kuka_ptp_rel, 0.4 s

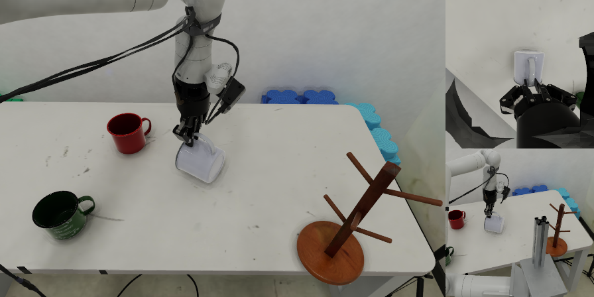R joints 56 90 126 -65 -210 82 121, 546 14 119, 3 12 -99, -99 16 -2, 27. Camera 74 -220 637, 65 21 -73, 31 -95 1

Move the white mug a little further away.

PTP_REL {A1 -1.49, A2 13.96, A3 -4.87, A4 4.85, A5 -3.54, A6 5.86, A7 1.99}
GRIP(27.6)
